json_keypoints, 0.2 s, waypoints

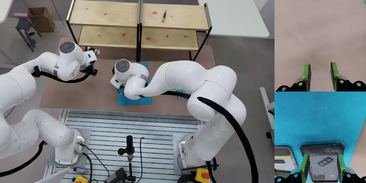R 381 61 33, 25 4 -97, -15 99 0, 50. L 380 280 110, 20 -5 -98, -28 -96 -1, 38. Camera -170 -28 1041, 43 0 -90, 4 -100 2
{"right": {"points": [351.4, 56.5, 148.8, 386.0, 26.2, 32.6, 375.8, 95.3, 32.5]}, "left": {"points": [356.5, 286.3, 227.5, 372.3, 252.3, 110.0, 388.3, 307.9, 110.2]}}

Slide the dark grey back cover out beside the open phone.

{"right": {"points": [346.8, 37.8, 190.8, 382.9, -11.5, 74.4, 367.2, 94.5, 74.0]}, "left": {"points": [356.3, 286.3, 227.4, 366.5, 232.4, 109.7, 393.9, 327.7, 110.2]}}
